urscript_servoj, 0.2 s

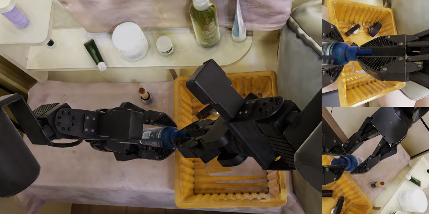R joints -6 -57 15 -137 -67 68 13, 305 -92 161, 12 67 -74, 82 -49 -31, 18. L joints -35 38 -65 -132 3 61 -41, 314 -50 112, 8 -60 -80, -99 6 -14, 41. Camera 144 -202 866, 29 21 -93, 6 -98 -20
servoj([-0.1106, -0.9957, 0.2567, -2.3991, -1.1770, 1.1876, 0.2245]) # right
rq_move(212) # right
servoj([-0.6036, 0.6605, -1.1346, -2.2966, 0.0517, 1.0645, -0.7180]) # left
rq_move(157) # left

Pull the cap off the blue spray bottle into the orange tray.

servoj([-0.0761, -1.0527, 0.1722, -2.4210, -1.2252, 1.1790, 0.2467]) # right
rq_move(247) # right
servoj([-0.6012, 0.6684, -1.1356, -2.2870, 0.0474, 1.0782, -0.7157]) # left
rq_move(190) # left
